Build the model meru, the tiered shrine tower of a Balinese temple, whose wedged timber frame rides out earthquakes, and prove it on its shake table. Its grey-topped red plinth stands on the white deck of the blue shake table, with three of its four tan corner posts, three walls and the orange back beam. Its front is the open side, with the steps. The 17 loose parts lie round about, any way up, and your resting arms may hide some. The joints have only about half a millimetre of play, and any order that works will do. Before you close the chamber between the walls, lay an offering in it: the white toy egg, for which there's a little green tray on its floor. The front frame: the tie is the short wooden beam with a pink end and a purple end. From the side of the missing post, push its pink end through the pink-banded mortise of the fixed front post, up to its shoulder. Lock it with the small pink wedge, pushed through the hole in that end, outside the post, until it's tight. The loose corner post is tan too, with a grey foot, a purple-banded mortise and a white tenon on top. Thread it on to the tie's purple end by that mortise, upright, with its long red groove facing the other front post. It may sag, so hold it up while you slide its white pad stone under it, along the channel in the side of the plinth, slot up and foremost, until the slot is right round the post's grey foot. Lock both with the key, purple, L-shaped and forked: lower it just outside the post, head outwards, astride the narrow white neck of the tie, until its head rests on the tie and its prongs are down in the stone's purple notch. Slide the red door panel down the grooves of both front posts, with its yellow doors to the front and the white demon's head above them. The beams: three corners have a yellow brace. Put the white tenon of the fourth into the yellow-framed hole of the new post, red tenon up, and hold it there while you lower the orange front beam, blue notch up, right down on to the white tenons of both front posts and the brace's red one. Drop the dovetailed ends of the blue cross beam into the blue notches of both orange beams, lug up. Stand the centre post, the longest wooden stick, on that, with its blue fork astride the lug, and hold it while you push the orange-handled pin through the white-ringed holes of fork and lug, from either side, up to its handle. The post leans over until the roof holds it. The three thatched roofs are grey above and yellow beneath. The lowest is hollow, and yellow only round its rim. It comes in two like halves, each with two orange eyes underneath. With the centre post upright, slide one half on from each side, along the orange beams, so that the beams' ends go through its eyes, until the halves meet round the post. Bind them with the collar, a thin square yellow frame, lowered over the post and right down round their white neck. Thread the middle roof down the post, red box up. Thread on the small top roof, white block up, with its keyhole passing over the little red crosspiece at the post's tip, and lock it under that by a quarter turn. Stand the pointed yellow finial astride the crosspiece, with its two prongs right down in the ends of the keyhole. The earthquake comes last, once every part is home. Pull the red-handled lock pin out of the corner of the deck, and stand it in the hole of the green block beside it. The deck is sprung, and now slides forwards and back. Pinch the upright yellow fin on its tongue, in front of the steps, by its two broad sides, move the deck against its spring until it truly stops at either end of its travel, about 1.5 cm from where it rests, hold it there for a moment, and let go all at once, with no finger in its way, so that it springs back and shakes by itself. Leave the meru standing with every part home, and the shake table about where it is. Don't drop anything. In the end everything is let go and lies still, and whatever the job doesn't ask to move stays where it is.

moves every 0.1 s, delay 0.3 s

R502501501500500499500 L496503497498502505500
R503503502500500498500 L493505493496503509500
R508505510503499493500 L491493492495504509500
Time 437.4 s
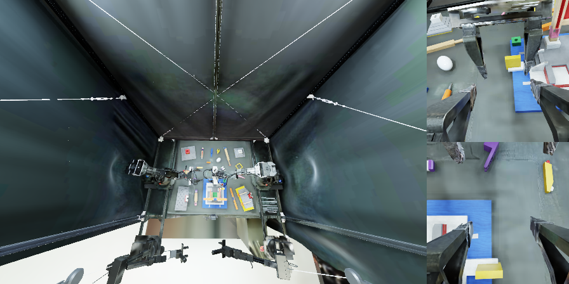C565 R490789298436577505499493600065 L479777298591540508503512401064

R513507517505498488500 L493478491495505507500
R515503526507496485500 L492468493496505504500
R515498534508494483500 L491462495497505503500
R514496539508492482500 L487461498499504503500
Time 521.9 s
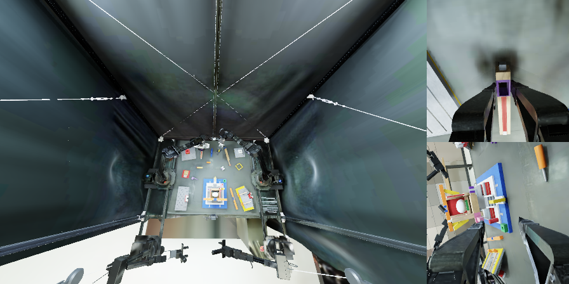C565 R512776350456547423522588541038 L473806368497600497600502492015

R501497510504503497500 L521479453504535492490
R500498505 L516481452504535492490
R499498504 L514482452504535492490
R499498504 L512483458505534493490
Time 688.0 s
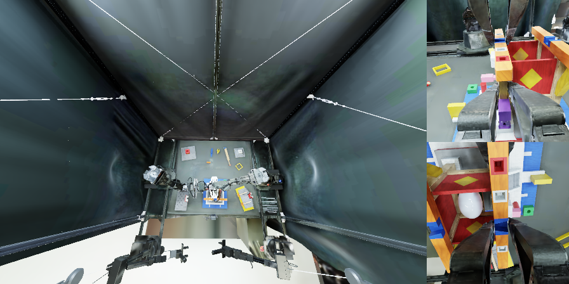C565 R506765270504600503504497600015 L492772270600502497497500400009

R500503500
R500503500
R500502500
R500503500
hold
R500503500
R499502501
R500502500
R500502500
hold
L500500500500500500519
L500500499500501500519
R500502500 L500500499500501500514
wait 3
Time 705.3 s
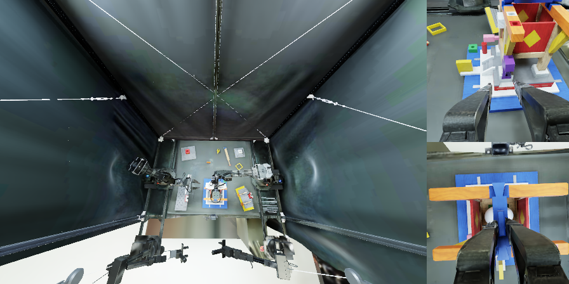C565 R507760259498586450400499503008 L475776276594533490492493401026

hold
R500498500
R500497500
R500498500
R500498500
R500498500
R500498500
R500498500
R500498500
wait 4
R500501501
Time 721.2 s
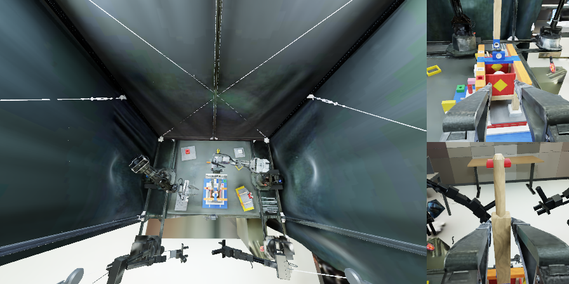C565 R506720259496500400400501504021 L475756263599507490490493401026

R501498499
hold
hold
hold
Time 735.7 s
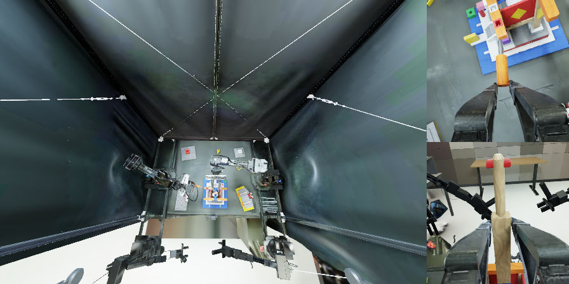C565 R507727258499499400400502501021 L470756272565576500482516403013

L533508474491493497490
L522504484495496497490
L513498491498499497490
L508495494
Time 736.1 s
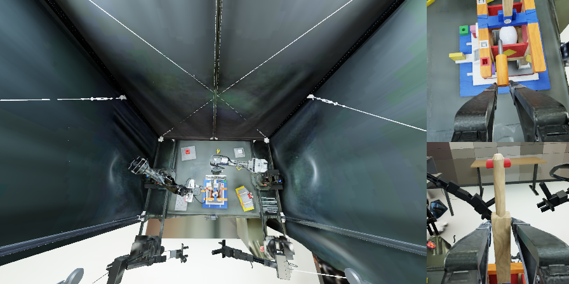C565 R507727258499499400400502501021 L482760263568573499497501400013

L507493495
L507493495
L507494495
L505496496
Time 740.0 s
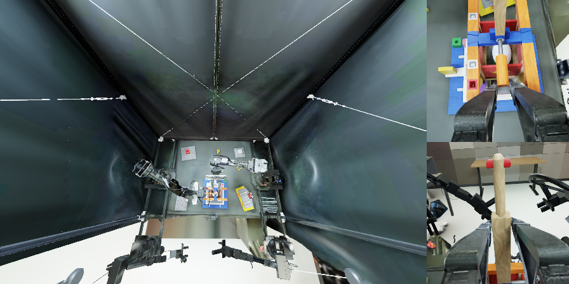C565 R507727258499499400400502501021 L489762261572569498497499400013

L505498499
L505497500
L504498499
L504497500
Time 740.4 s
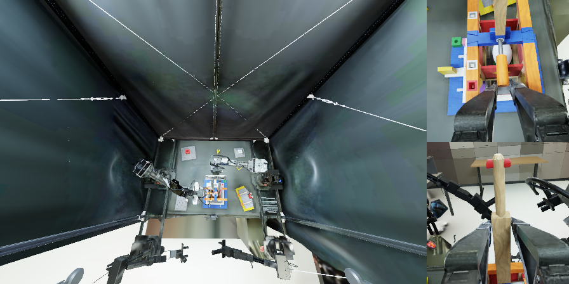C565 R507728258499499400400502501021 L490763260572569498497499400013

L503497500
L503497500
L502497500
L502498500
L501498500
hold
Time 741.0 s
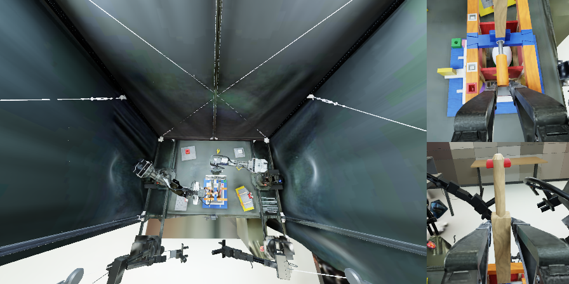C565 R507727258499498400400502501021 L490763260572569498497499400013

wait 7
L503499500
L505499500
L508499500
L509499500
L507499499
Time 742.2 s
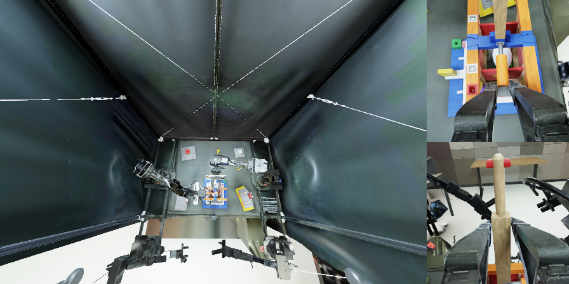C565 R507727258499498400400502501021 L491763260572569498497500400013

L503499499
L502499499
hold
hold
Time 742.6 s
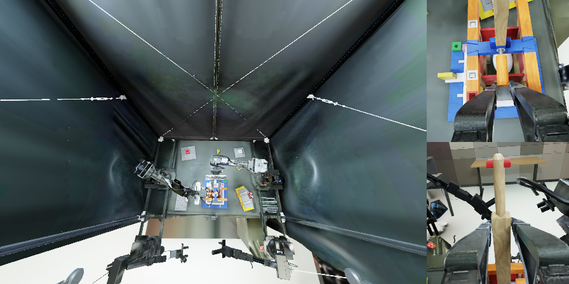C565 R507727258499498400400502501021 L493762260572569498497500400013

L503499500
L504499500
L507500500
L508500500
L506500499
L504499500
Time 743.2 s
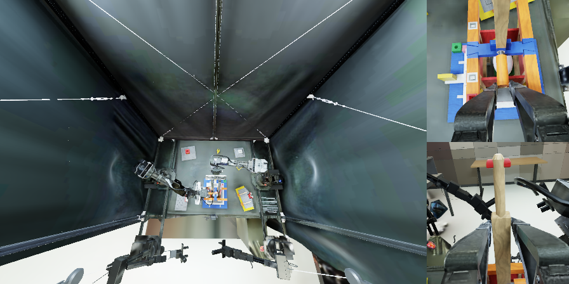C565 R507727258499498400400502501021 L494762260572569498497500400013

L503500499
L502500500
hold
hold
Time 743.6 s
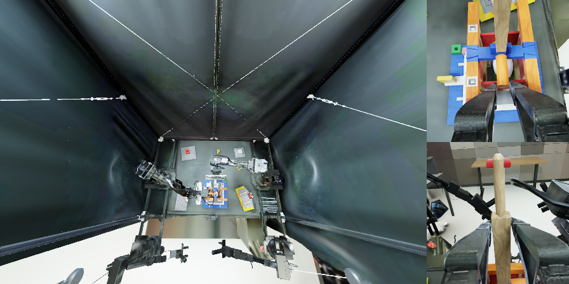C565 R507727258499498400400502501021 L495763260572569498498500400013

hold
hold
L501498499
hold
L501498500
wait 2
L501498500
hold
L501500499500500500519
L501500500500500500519
L500500500500500500514
L497503500
L497504499
L497504499
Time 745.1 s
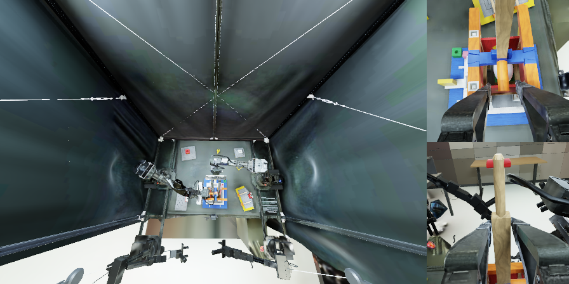C565 R507727258498499400400502502021 L497761260573568498498499400030

L497504499
L497503499
L498503500
L497502500
L496502499500500502500
L493498500
R500500501499501501490 L490494501501500501500
L484488500
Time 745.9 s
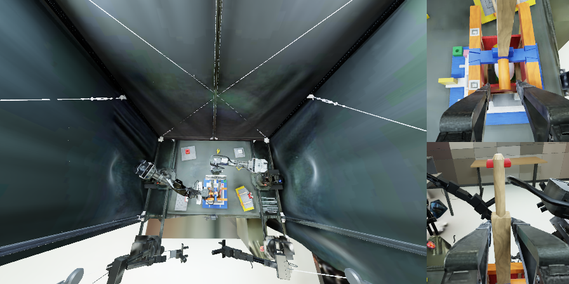C565 R507727258498499400400502501021 L496762261572569498498499400030

L481483500501500500500
L473484498502500502534
L467489496502500504534
L461494493503500505521
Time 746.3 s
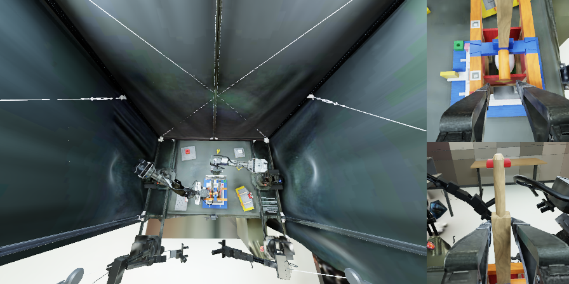C565 R507728258498498400400501502021 L491760261571571499498501400030

L459497492504500506500
L465500493503500505500
L466503492501500503500
L466507490499500502500
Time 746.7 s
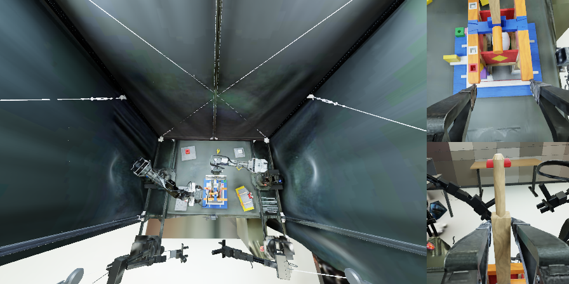C565 R507728258498497400400501502021 L478758258566575502498505400064

L467508488499501502500
L469514488498501502500
L471521489498501501500
L471525490498501501500
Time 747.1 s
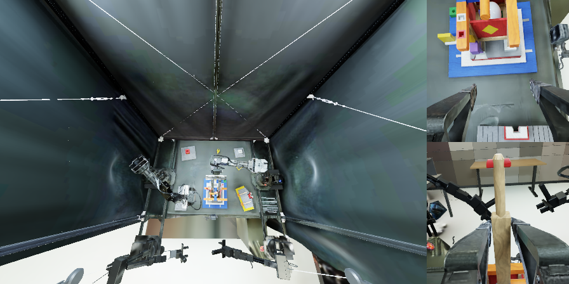C565 R507728258498497400400501502021 L466760254563578502497505400064

L480518492
L480519495498501501500
L478524498
L473528498498501502500
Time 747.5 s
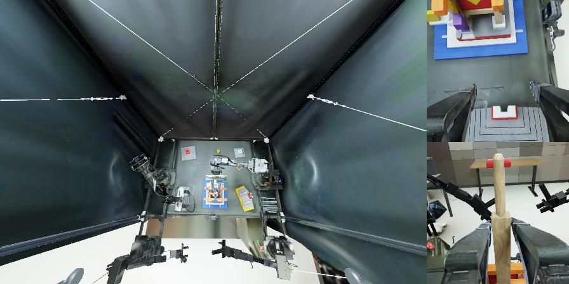C565 R507728258498498400400501502021 L456768250562579499496502400064

L480520498
L483518501
L484518503
L484517504
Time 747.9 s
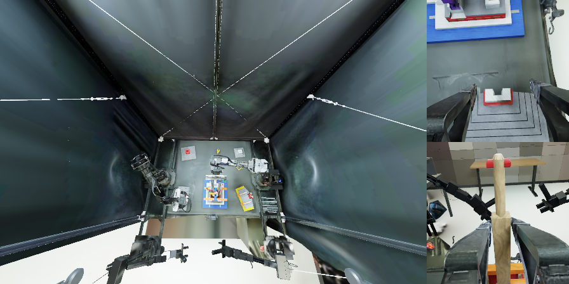C565 R507728258498498400400501502021 L448776249560580497495499400064

L487514503500501501500
L490511503
L493509503
L494509504
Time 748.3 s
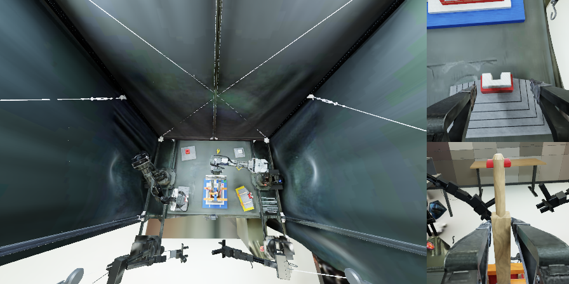C565 R507728258498498400400501502021 L443782250560580496495499400064

L495508504
L495507505502500500500
L495508505
L495507504
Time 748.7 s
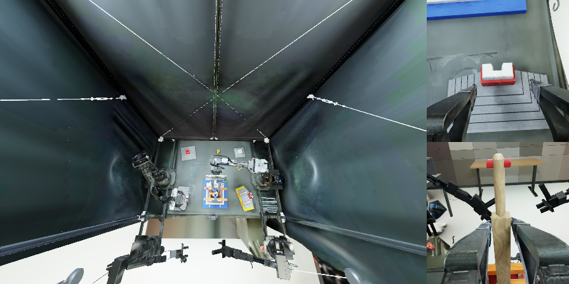C565 R507728258498498400400501502021 L440784251559581496495498400064

L497505504
L499503503
L500502502
L500502502
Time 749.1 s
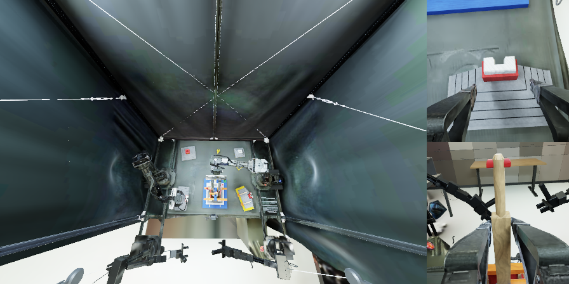C565 R507728258498498400400501502021 L439786251559581496495499400064

L500502503
L500501502
hold
hold
L502503500499500501500
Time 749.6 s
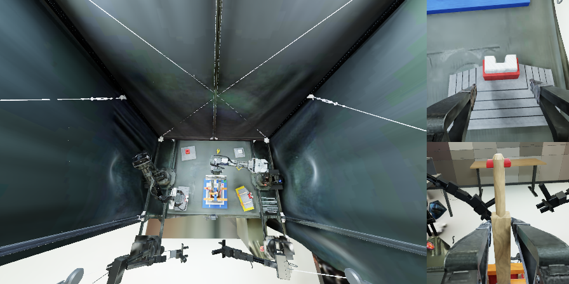C565 R507728258498498400400501502021 L439786252559581497495500400064

L504505498
L507508498
L508511500
L509512501
L509512500
L507509501
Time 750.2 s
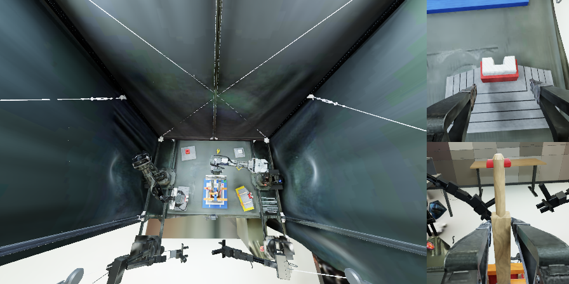C565 R507728258498498400400501502021 L440788251558581495494498400064

L506508501
L505508502
L506508502
L504505502
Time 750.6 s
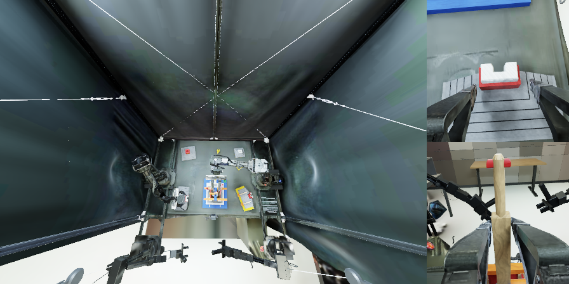C565 R507728258498498400400501502021 L442792250559581495494498400064

L504505502
L504506504502499500500
L503505504
L502503503
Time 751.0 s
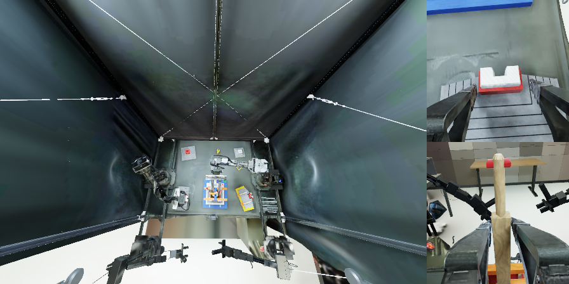C565 R507728258498498400400501502021 L444793251559581495494498400064

L501502502
L501501502
L501501502
L501501502
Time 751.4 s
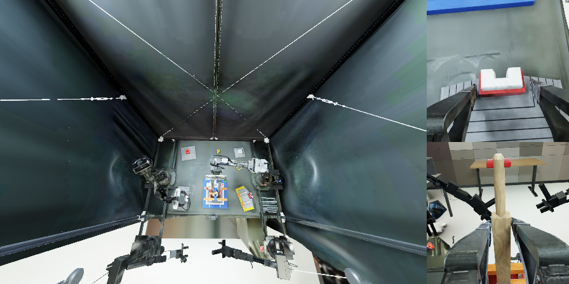C565 R507728258498498400400501502021 L444794251559581496494500400064

L501501501500499500474
L500501501500499500474
L500501500500500500485
L500500500500500500487
L500501500500500500487
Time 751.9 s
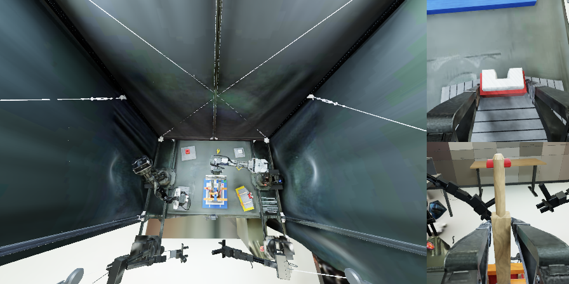C565 R507728258498498400400501502021 L444795251559581497495500400051

L500500501500500500487
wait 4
L500493503501500500490
L502486505503499500490
L505472495496497499490
L509460482488496497490
L519449475482494495490
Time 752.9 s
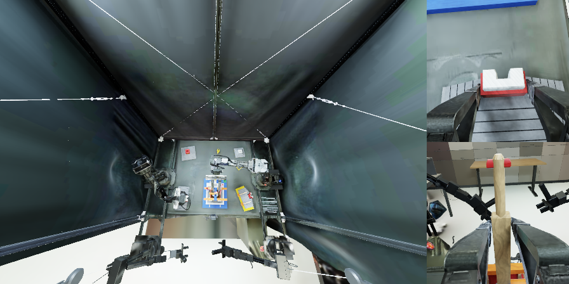C565 R507728258498498400400501502021 L444794253558582499495502400052

L527444474480493493490
L537440485486494492490
L542440495494497491490
L545439506501500491490
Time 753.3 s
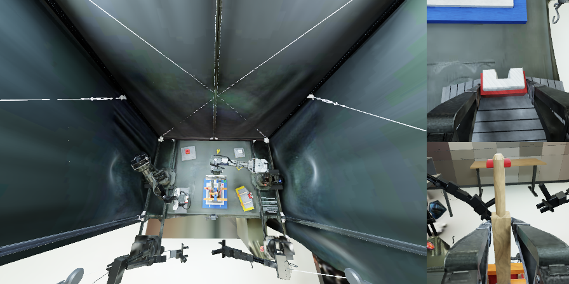C565 R507728258498498400400501502021 L449781248561579491503486401052

L546440512506502492490
L544440515507503493490
L541443517507503493490
L536447517507504493490
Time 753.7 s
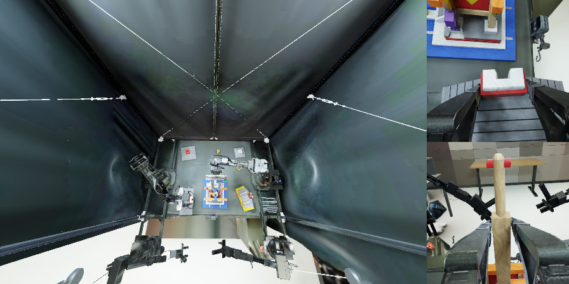C565 R507728258498498400400501502021 L463763250567573492503487401052

L533449516506504493490
L535457509503504492490
L538466506500503492490
L527477501499502493490
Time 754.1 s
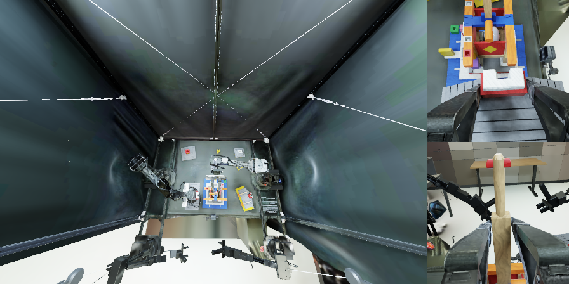C565 R507728258498498400400501502021 L475747258571570497497498400052

L524489498498501495490
L523496495498501496490
L524499495498500496490
L521497497499500495490
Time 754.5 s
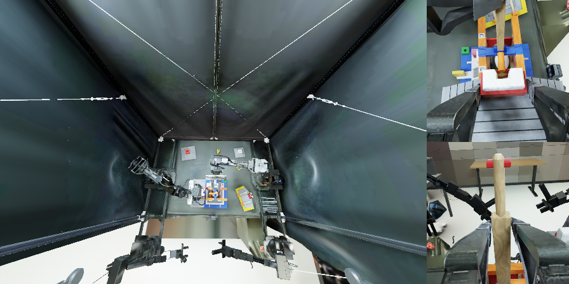C565 R507728258498498400400501502021 L485742261574567497496499400052

L516496496499500496490
L513495496499500497490
L511495497
L510494497499500497490
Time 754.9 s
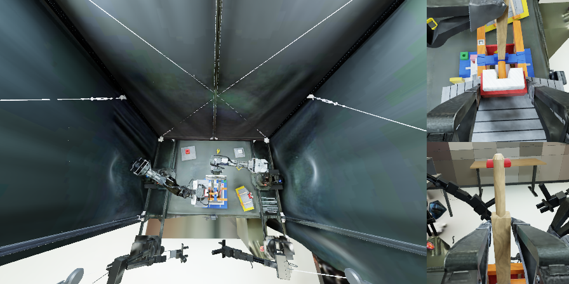C565 R507728258498498400400501502021 L491746261575566498497500400052

L509494496499500497490
L509494496
L509493497
L508492497499501497490
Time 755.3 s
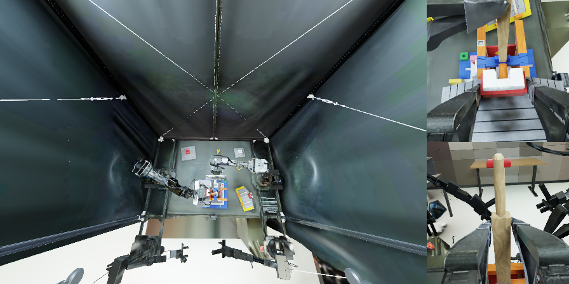C565 R507728258498498400400501502021 L493749261574567499498500400052

L506491497
L504491497
L504491498
L504491498
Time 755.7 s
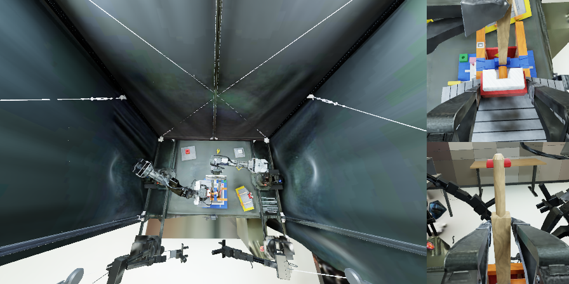C565 R507728258498498400400501502021 L494750261575566498498500400052

L504491497
L503491497
L502493498
L501495498
L501496499
L500498499
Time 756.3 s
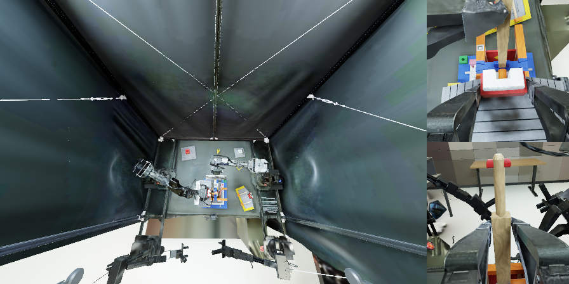C565 R507728258498498400400501502021 L495748260575566498498500400052

hold
hold
L504500500
L508501500
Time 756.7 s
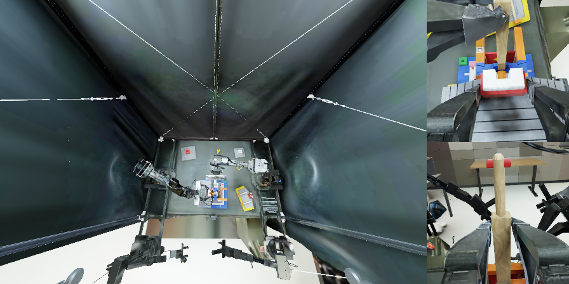C565 R507728258498498400400501502021 L495748260576565498498499400052

L509503501
L509504501
L508505501
L507506500
L508507500501499501490
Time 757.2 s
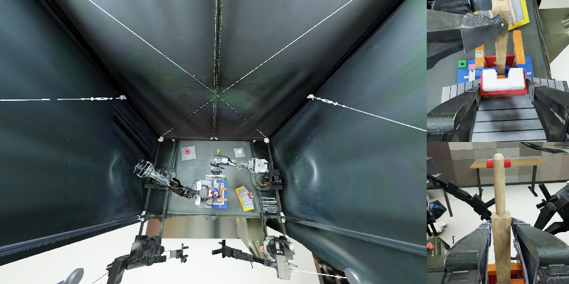C565 R507728258498498400400501502021 L497748260576565497497499400052

L506506500
L503504501
L501502502
L501502501
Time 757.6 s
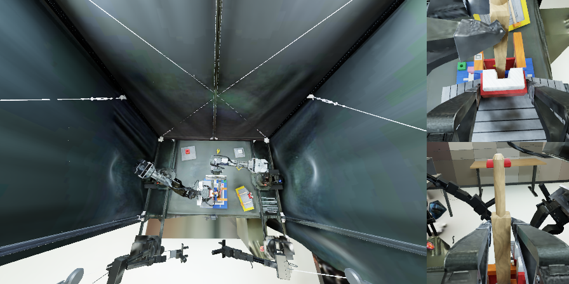C565 R507728258498498400400501502021 L500749259576565498497500400052

L501501502
L501502502
L501501502
L500501502
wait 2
L501501501
L501500501
L503500500
L503501500
L504500500
L504501500
L503501499
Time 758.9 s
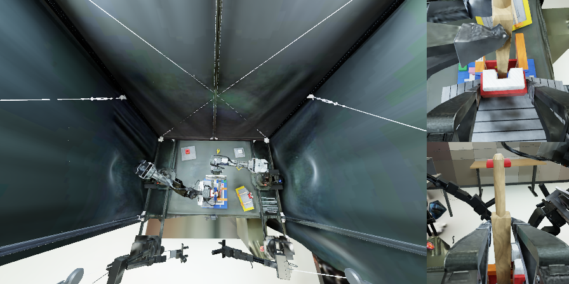C565 R507728258498498400400501502021 L501750260576565499498500400052

L503501499
L502501500
hold
hold
